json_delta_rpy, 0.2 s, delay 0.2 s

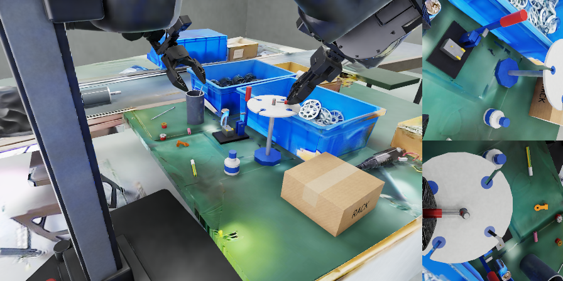R 390 -139 210, -20 51 -84, 68 68 26, 10. L 273 166 178, 23 -67 -71, -95 -32 0, 92. Camera -246 -626 523, 51 70 -50, 81 -59 0

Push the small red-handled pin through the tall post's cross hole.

{"right": {"position": {"x": -0.7, "y": 0.4, "z": 0.0}, "rotation": {"roll": 0.4, "pitch": -0.2, "yaw": -0.1}, "grip": 0.09}}
